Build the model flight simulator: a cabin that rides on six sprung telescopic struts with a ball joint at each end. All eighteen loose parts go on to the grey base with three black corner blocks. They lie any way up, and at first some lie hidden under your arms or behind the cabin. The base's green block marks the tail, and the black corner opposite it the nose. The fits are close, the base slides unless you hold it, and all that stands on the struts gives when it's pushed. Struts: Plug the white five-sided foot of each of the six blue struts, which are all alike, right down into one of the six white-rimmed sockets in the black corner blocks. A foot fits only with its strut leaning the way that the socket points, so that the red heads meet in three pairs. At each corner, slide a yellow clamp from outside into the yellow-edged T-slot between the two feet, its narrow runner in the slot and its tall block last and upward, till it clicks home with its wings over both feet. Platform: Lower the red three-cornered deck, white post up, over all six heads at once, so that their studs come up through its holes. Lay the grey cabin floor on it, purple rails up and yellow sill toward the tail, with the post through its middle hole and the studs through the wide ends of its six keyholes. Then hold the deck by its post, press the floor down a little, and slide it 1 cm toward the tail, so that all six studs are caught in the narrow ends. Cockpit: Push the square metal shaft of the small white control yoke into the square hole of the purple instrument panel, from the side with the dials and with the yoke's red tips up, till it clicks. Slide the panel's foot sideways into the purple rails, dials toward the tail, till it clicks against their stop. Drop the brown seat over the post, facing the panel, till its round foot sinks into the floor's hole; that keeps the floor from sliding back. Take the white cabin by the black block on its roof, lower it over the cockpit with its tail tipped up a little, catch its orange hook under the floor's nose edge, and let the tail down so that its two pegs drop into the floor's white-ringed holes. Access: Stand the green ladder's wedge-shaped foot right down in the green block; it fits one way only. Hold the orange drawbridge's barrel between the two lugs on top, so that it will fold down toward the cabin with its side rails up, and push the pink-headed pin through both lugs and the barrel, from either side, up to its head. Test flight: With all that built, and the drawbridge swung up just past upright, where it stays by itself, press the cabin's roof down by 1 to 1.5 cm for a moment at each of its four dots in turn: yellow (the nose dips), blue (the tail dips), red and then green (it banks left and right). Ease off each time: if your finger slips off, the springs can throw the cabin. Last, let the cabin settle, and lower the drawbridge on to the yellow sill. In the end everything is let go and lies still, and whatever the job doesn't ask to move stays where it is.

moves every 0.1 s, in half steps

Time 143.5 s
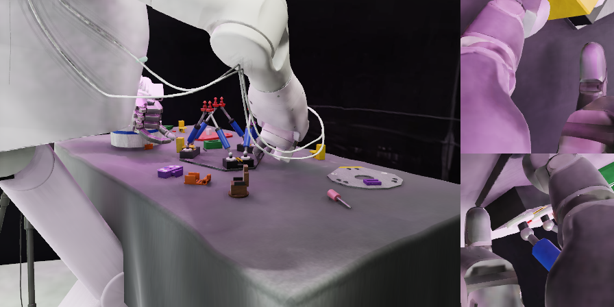C512 R527556526466580549430513430037e511479422 L462546536587547489488498401031e364467571

L504474588516490477500e468482495
L497460626521488468500e457474493
L490466599517492475500e466478494
L493486540508496491500e486490496
